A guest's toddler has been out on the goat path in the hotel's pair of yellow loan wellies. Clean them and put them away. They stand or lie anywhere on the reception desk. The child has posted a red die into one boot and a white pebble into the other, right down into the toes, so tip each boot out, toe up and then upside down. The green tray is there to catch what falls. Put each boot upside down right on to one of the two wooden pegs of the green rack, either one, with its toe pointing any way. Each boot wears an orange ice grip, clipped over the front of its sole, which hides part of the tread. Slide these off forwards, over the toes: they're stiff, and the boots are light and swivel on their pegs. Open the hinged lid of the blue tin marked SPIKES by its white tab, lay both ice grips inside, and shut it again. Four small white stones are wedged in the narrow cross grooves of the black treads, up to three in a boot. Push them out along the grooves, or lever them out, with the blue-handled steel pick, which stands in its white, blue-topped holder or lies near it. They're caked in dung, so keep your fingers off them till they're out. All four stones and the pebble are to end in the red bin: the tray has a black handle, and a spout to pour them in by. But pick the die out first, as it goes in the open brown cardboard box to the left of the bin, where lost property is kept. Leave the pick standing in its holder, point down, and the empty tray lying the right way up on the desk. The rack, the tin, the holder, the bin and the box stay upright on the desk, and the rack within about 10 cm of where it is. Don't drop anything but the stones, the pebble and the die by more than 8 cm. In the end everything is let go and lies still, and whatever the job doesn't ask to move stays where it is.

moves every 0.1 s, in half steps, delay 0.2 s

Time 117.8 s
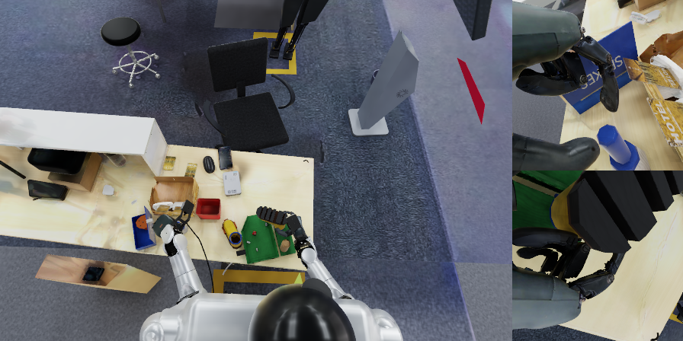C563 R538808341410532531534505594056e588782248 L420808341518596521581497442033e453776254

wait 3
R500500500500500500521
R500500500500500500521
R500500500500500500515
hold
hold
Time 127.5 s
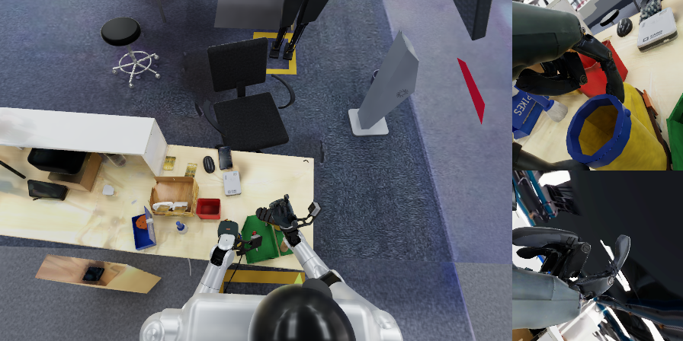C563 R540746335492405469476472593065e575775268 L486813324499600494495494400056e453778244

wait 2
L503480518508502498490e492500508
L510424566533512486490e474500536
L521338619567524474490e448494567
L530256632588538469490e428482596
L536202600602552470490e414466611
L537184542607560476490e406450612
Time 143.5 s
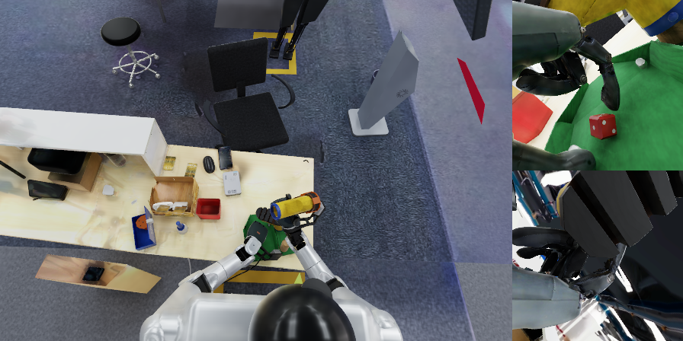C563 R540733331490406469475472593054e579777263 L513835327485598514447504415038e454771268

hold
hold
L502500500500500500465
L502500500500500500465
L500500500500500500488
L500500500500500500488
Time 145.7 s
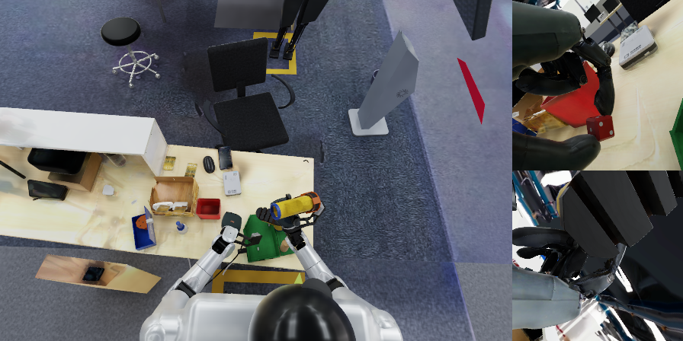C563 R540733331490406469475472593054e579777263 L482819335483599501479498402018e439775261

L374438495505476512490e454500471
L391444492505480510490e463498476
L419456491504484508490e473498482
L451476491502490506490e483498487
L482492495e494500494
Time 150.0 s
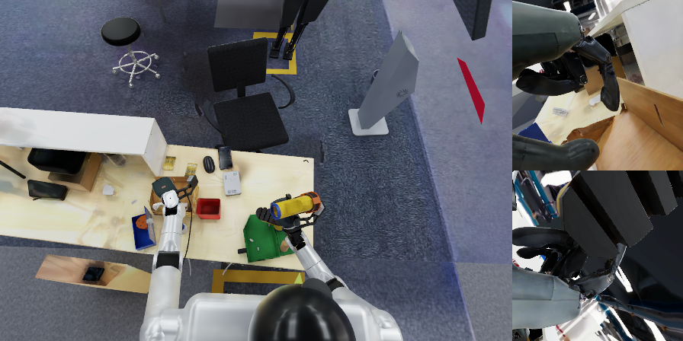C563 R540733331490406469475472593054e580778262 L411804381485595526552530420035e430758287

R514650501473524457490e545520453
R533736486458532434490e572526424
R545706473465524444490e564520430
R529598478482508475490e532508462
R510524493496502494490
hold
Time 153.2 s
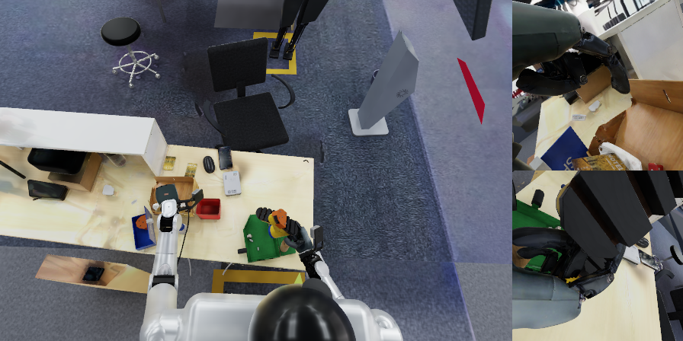C563 R541783325409468526519523596054e594782232 L421793364488598518531521407080e425769269

R490502499493502486490 L505490486
R490504501493504486490 L507490486498504500500
R486508501491506479490 L509488481496508500500
R490502499495504486490 L503488488
R487500491505502486490 L505490486498504502500
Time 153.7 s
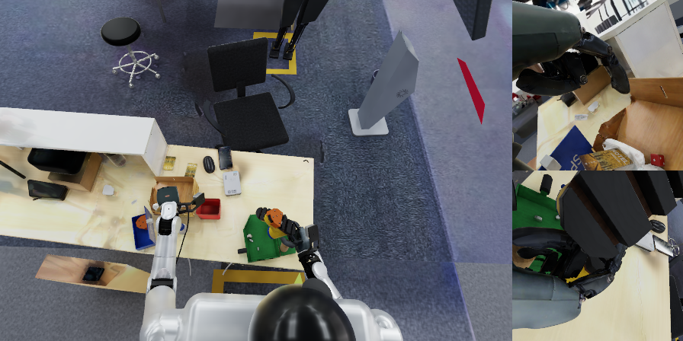C563 R538785325406485531527525593054e593782231 L423791360489598516525518405080e423770266

R481504483511502477490 L509488481498506500500
R487502485507502486490 L505490488
R489502487507504486490 L505490488498504500500
R485502483509504479490 L507488484496506502500
R485502485507502484490 L505488486498506502500
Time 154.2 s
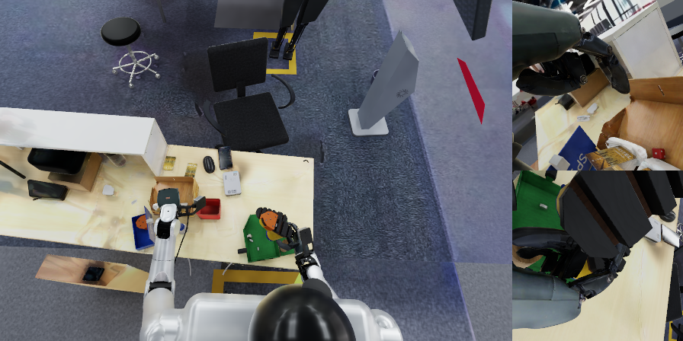C563 R535786323406499534533516593054e592782230 L425788356490598515521516404080e422770264

R487502487507502486490 L507490488498506500500
R487502487507502486490 L507492488
R487504487507502488490e481498483 L505490488498504500500
R489504489505502488490e477498481 L503492490
R492506494501502490490 L504492492500504500500
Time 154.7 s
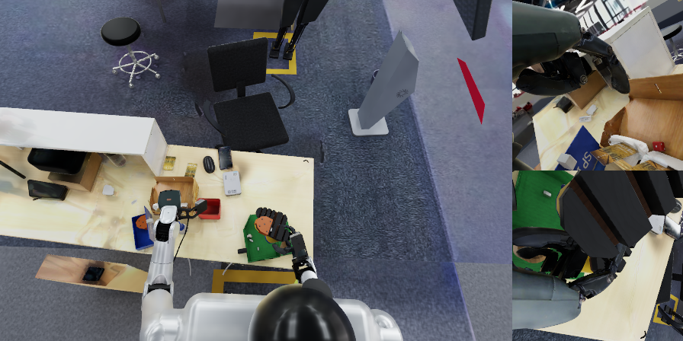C563 R532787320407512536537502593054e591782228 L427785352490599513515514402080e421770263

R496506502501500490490 L504494492
R498506506501498490490 L502494492498502500500
R498506506501498490490 L502494492498502500500
R498506506501498490490 L502492494500502500500
R498504504502498492490 L502494494
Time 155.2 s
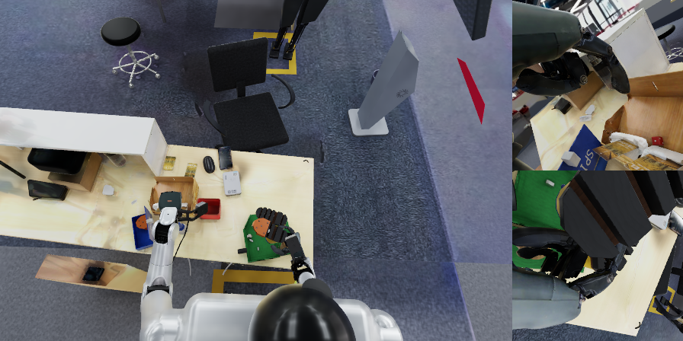C563 R531789319409520537537497593054e589782227 L428784350490599511512512402080e420770262

R500502504502500494490e492500500 L502496496500502500500
R498504504502500494490e492500498 L502496496
R498506502500500494490 L502496496500502502500
R498506502500498492490 L502496496
R498502504502498492490 L502496494498502500500
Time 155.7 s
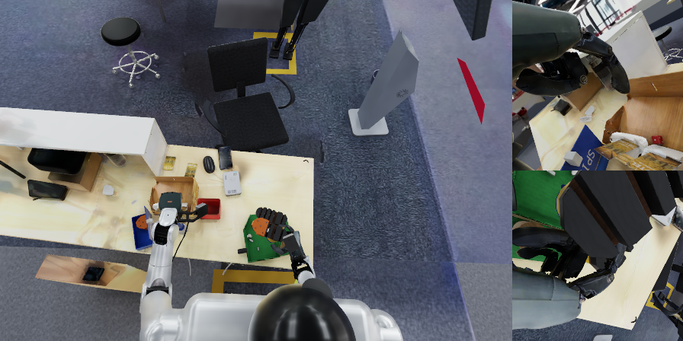C563 R531790321411526536536493593054e589782228 L429783348490599511510512401080e419770261

R498502506502498492490 L502496494
R498504504502498492490 L502494496500502500500
R498504504502498492490 L502494496e488496499
R498506504502500492490 L502496494500502500500e486496499
R498502504 L500496496
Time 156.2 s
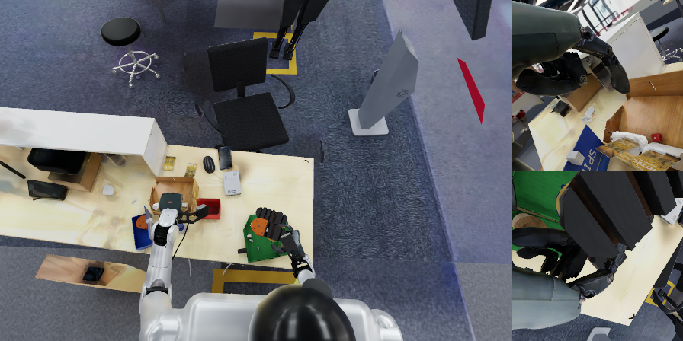C563 R531791322412533535534490594054e589782230 L430782347491599510508511401080e419770261

hold
hold
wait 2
L522504499498504498500e510502501
L582516495497514488500e536512504
L659522487496526474500e572522504
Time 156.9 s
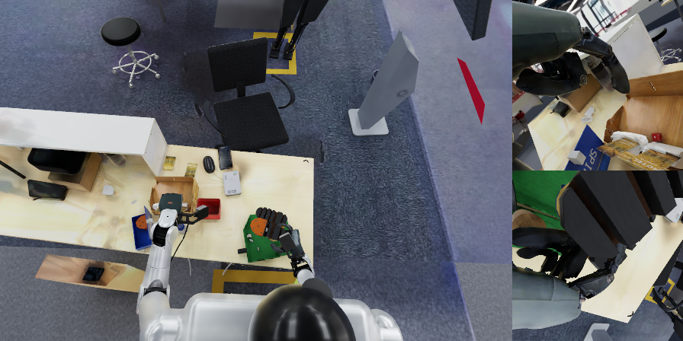C563 R531792322413535536534488593054e589782231 L431781346491599510507511401080e419770261

L719514471494534464500e600526502
L750492455496540458500e618520501
L751464445498540458500e622512499
L725444439500536462500e612502495
L675438446502530468500e590496495
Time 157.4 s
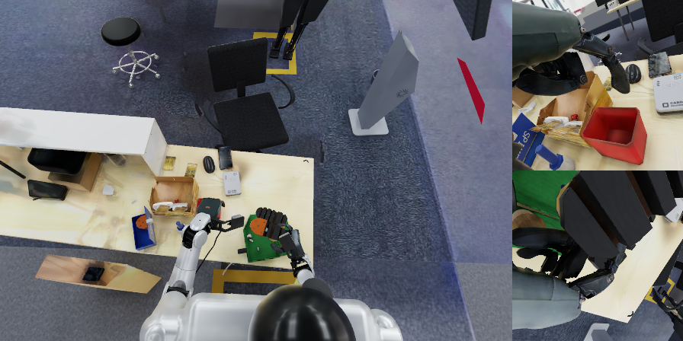C563 R531792322413535536534488593054e589782231 L478783339519598504483508402080e438775261

L606454464503518480500e558494497
L541480486502508492500e524496499
L508494498
hold
hold
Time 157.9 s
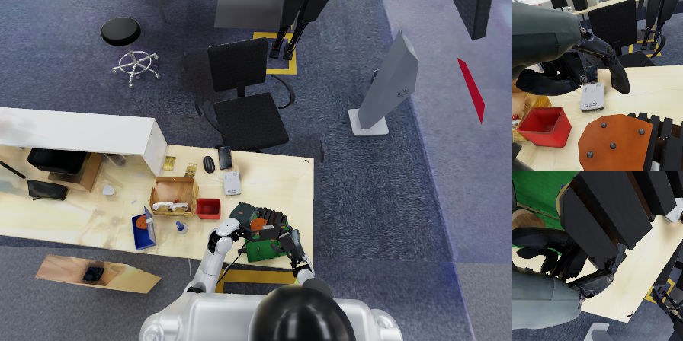C563 R531792322413535536534488593054e589782231 L509774329538593500466513407080e455774260

hold
L506518502e496502494
L514554499e483508485
L514568491e479510481
L504540492e487506489
L500512496
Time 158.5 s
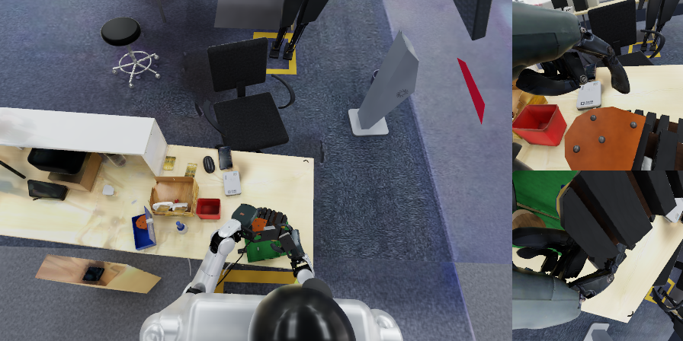C563 R531792322413535536534488593054e589782231 L511779329539592501467514407080e454775259

hold
hold
hold
L500502498500498502460
L500502500500498502460
L502500500500500500460
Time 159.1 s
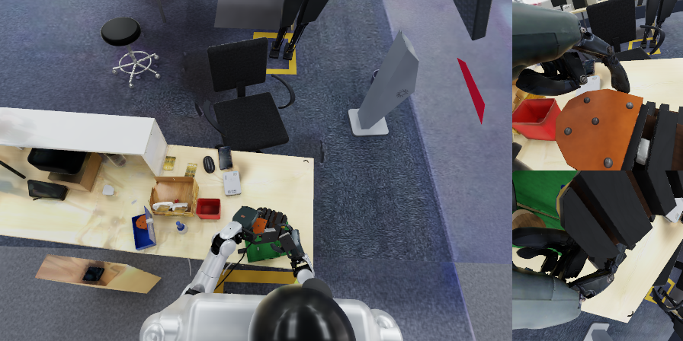C563 R530792322413535536534488593054e589782231 L511782329538593500467513407073e452776257

L502500498500500500460
L502500498500500500460
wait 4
L496498502
L490498503
L484498505
L482498507
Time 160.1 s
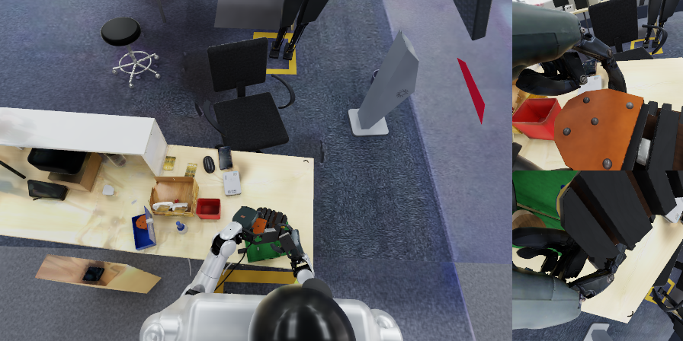C563 R530792322413535535533488594054e589782231 L511783329537593500467513406066e452776257

L475496512
R504502502 L467496514
R506502502 L465496516
R504502502 L471498514e473498514
R504502502 L475498512e475498512
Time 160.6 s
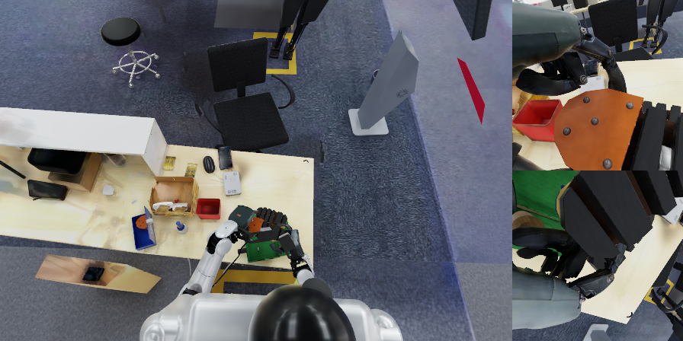C563 R530792322413535535533488594054e589782231 L507782330538593500467513407066e450776258

L477498509
L477498511
L477496511
L479496509
R496500498 L481496511
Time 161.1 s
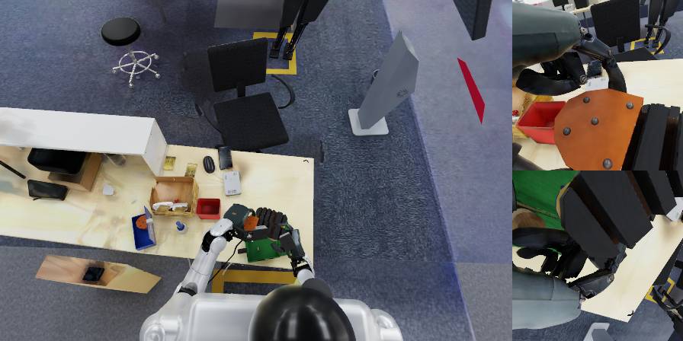C563 R531792322414535536534488593054e589782231 L502782331538593499467513407066e446776259

R496500498 L483496511
L483496509
L484496509
L486496509
L486484509
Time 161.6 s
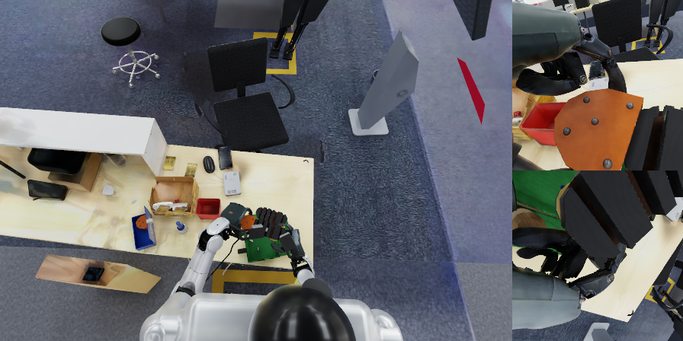C563 R531792322414535536534488593054e589782231 L499781332537593499467513407066e444775260

L486474507
L488474509
L494486508
L494494506
L496496504
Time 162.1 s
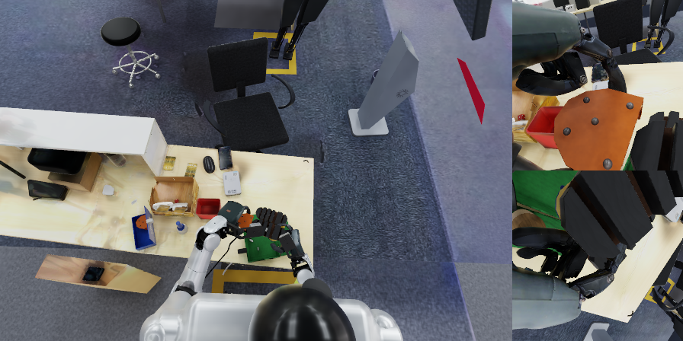C563 R531792322413535536534488593054e589782231 L497778333537593499467513407066e444775261

L496496504
L496496504e490498507
L494496504e490498507
L494500504
hold
hold
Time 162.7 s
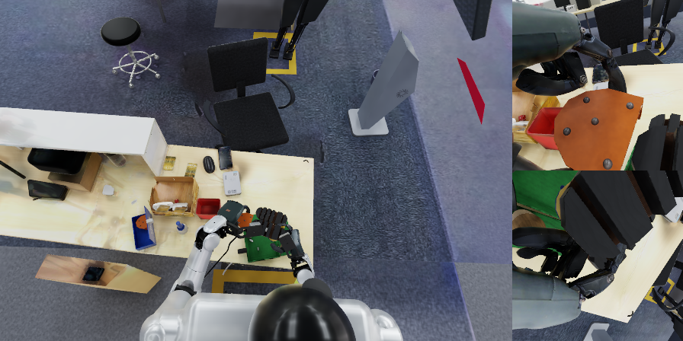C563 R530792322413535536534488593054e589782231 L497777333537593500467513406066e443775262

hold
hold
hold
hold
hold
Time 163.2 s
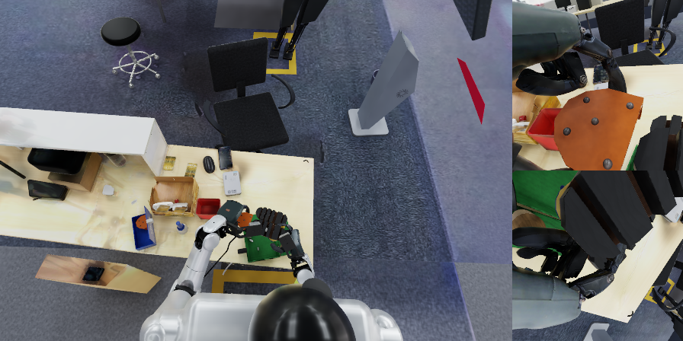C563 R530792322413535536534488593055e589782231 L497777333537593500467513406066e442775262

L486508507498498500490e494500502
L445532525492492504490e476498503
L385560549488482507490e452496503
L323578563484472509490e430492500
L273582559483464509490e416486499
L234572546484458509490e406478496
L213550525488456505490e401470492
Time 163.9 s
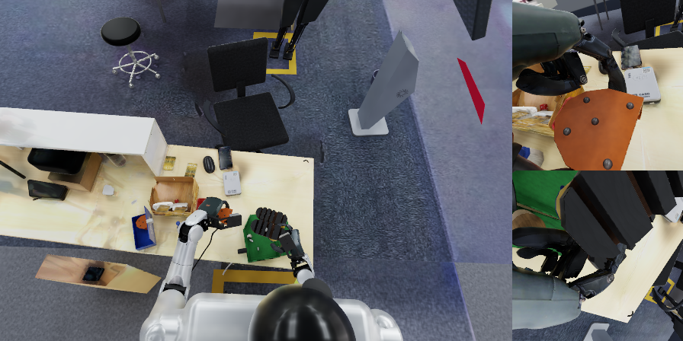C563 R530792322413535536534488593055e589782231 L469790343534594496481503402066e431773262

L209526499492456500490e401462490
L224500478496458498490e409458487
L257478464502462498490e421456487
L303466462506468496490e435460488
L358468464506478496490e451468489
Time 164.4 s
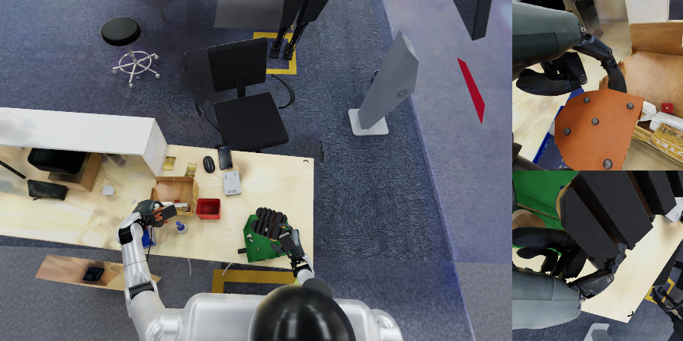C563 R530792322413535536534488593055e589782231 L399798346534594502518496402066e408765261

L418478475506488498490e472480494
L467490490e490492497
L494500496
hold
hold
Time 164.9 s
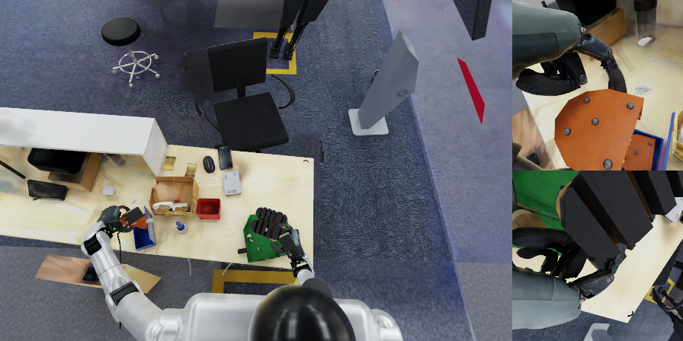C563 R530792322413535536534488593055e589782231 L373792340535593511531500405066e399759259

hold
L505534490498500496490e506508494
L520604467497498490490e519522483
L538660438495498484490e530534470
L540640436491500486490e525528475
L520566465494500494490e511512487
L506514492
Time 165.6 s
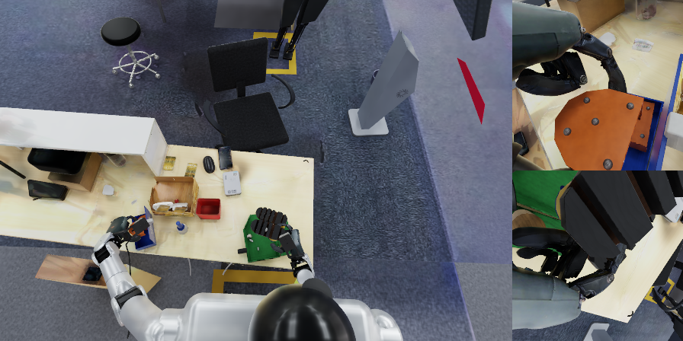C563 R530792322413535536534488593055e589782231 L377813332541590511532497405066e402763256

hold
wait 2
L502512502e500498508
L502536504e501494524
L502552502e502490536
L502540500e502490530
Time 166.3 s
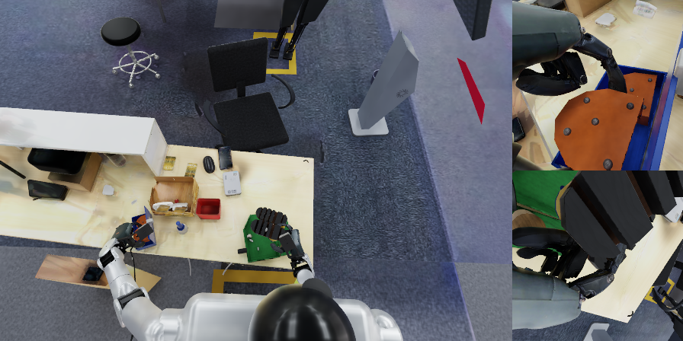C563 R530792322413535536534488593055e589782231 L379820330542590510532495405066e403764255

L502514502e501496512
hold
hold
hold
hold
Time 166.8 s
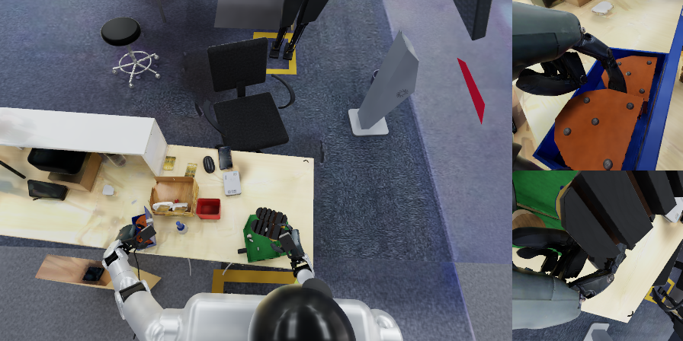C563 R530792322413535536534488593055e589782231 L380826330543590509531495405066e404762260

L498500500500500502527
L498500500502500502527
L500500498500500500521
L500500498500500500507
L500500500500500500505
hold
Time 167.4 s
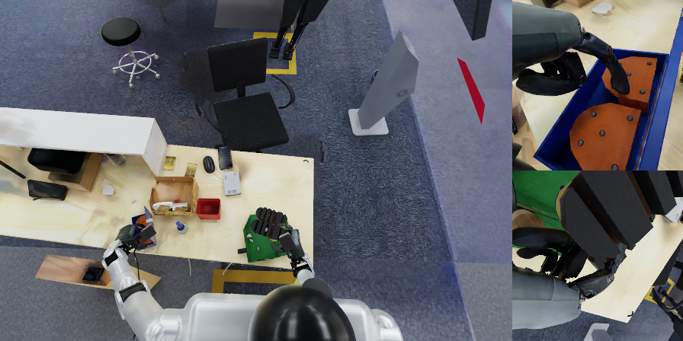C563 R530792322413535536534488593055e589782231 L379826330542590509531495405078e404762260

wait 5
L500494500500500500460
L500490500500500500460
L500484498500500500460
L500476498500500500460
L500474498500500502478
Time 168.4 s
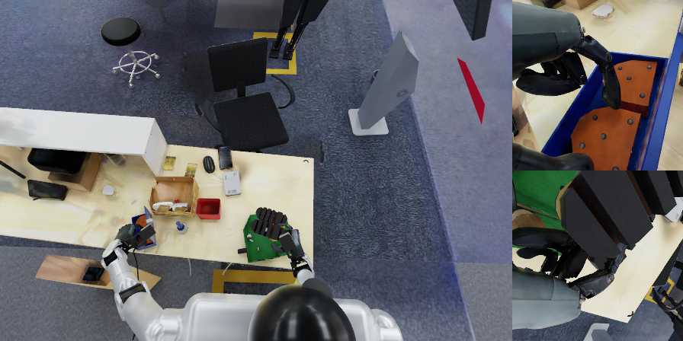C563 R530792322413535536534488593055e589782231 L379824330542590509531495405034e403763259

L500474498
L502476496e488500475
L502480498e487496479
L498494494
L500500496
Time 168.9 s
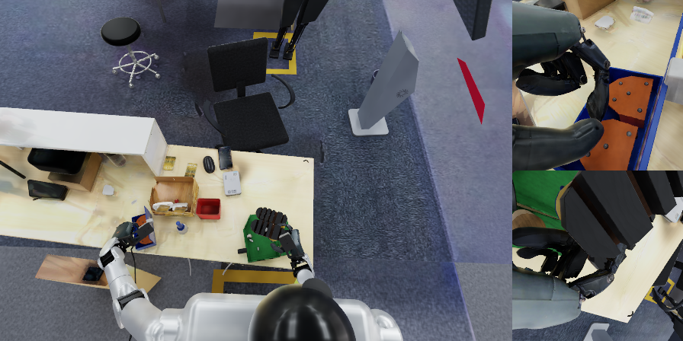C563 R530792322413535536534488593055e589782231 L379817330542590511532496405000e403764254

L500502496
hold
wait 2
L500500502500502504500e500500498
L499492510499506518500e500502494
L499482518500510536500e501504488
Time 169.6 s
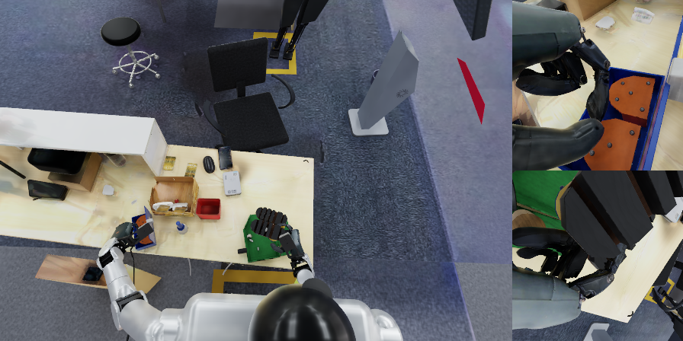C563 R530792322413535536534488593055e589782231 L379816330542590510531496405000e402763252

L504466528505514550500e501504482
L516454533509516556500e501506478
L528442536515516555500e501504476
L538436536519516551500e501504478
L544436529519514543500e501502480
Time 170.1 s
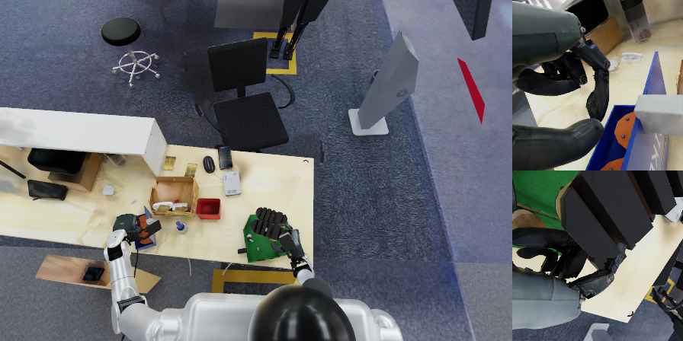C563 R530792322413535536534488593055e589782231 L381808337504599512521511403000e402764249

L541444522518510531500e499502484
L529464510513508517500e499502488
L512488503504504506500e500500494
hold
hold
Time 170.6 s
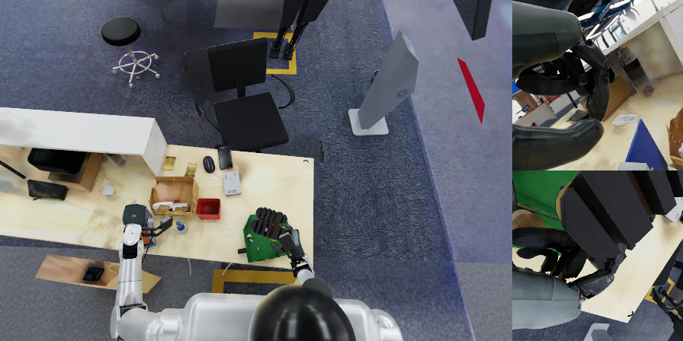C563 R530792322413535536534488593055e589782231 L389795343478594527506529404000e402765244

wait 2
L511526487500496502500e509508485
L538580458504486502500e527522456
L566620424504482500500e544530429
L562604424500486496500e540524438
L530548458498494496500e520510469
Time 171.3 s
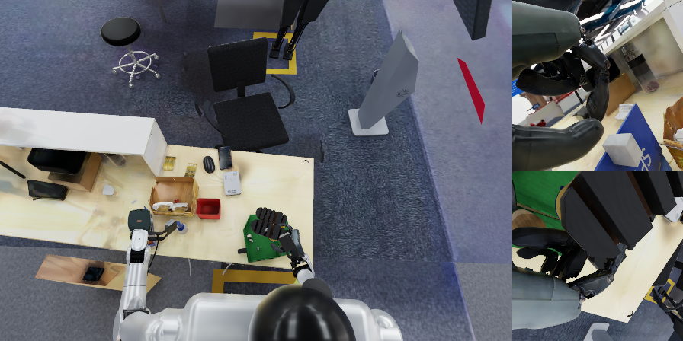C563 R530792322413535536534488593055e589782231 L393804338474592528513532406000e404767240

L507510490
hold
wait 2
L478500493e498498496
L427500478e487492487
L388500463e479486481
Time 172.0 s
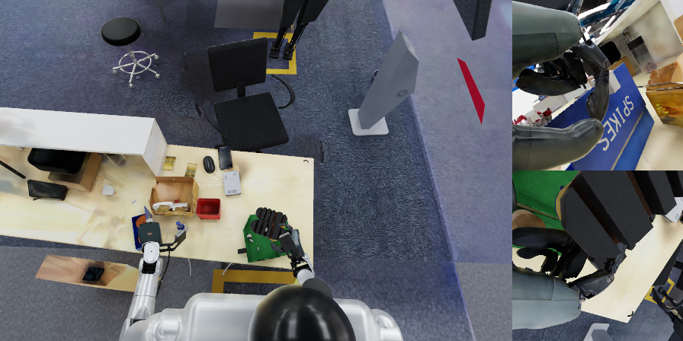C563 R530792322413535536534488593055e589782231 L399813330475593527517531407000e409769233

L402496464496498502500e483488485
L453498481e492494492
L490500495
hold
hold
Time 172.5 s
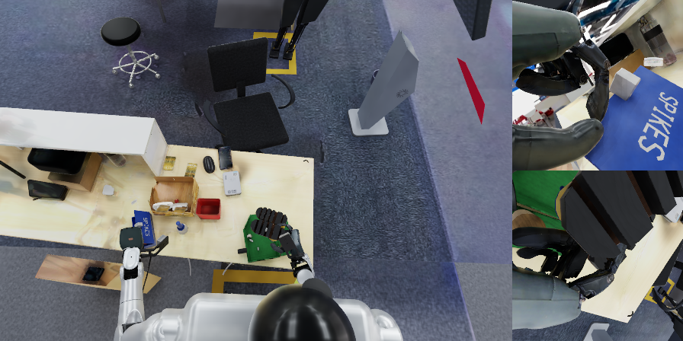C563 R530792322413535536534488593055e589782231 L381813325474593526517530406000e406768230

hold
L494508498e500500502
L482526497500500498500e499500512
L470546496e499502522
L464558494e498502530
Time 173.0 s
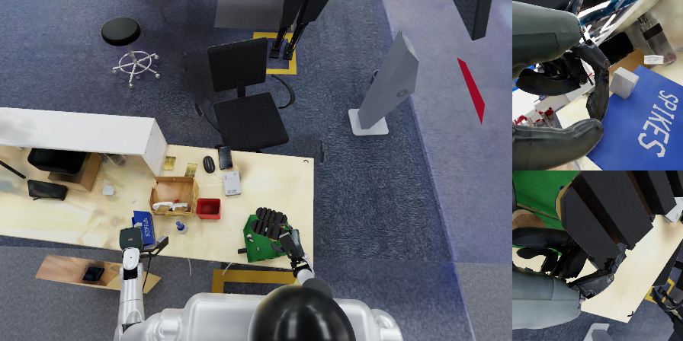C563 R530792322413535536534488593055e589782231 L380814324475593526517530406000e406768231

L463558488e498500532
L469548488e500500528
L481530491498502500500e499500520
L494510498e499500510
hold
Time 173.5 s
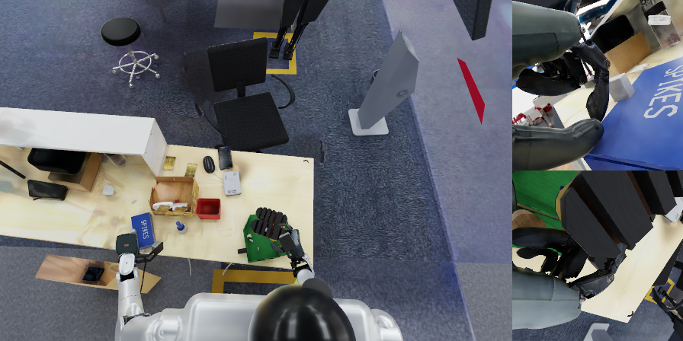C563 R530792322413535536534488593055e589782231 L372828321475594525517530406000e406768237

hold
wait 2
L504488500500500500540
L508478500500500500540
L508472498500498500525
L506480496500498500508
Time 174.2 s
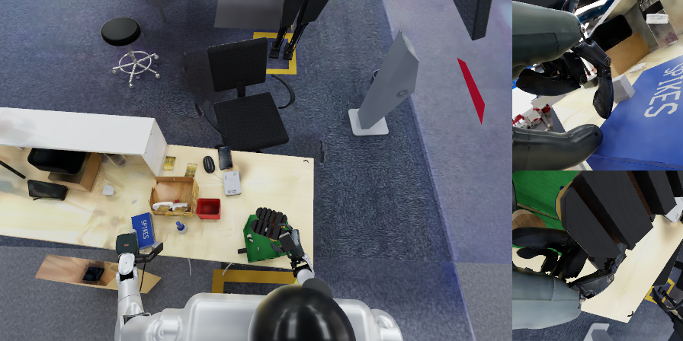C563 R530792322413535536534488593055e589782231 L372827321475594525516529406021e405768237

L506480498502500500505
L508476498
L508474498
L504486496
L500496496
